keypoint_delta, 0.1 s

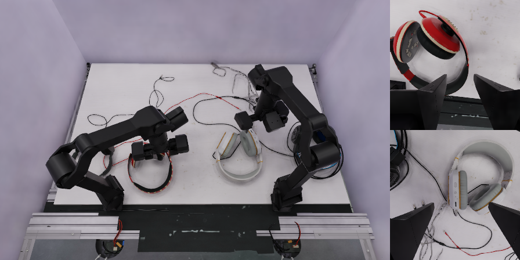R 239 802 483, -2 99 -10, -93 -6 -37, 86. L -103 841 380, 3 100 -1, 98 -3 18, 42. Camera 959, 1 86 50, 100 -1 0

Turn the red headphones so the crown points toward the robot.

R500500500 L508502494506499501497500497
